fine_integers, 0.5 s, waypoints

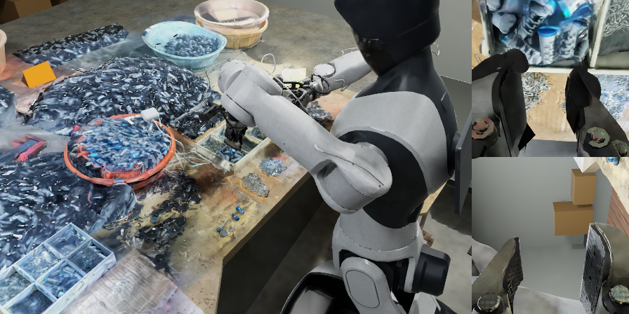R 365 -142 152, 14 99 -9, -1 -8 -100, 35. L 444 32 92, 0 0 -100, -1 -100 0, 20. Camera -132 896 928, 42 -63 -65, -83 -56 1
36489,-14198,15163,-16532,1149,-1074,3543,44447,3153,9169,31382,-197,-16,2026

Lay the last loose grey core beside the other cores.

36495,-14200,15165,-16550,1147,-1067,3607,44390,3218,4610,31395,-208,-90,2095
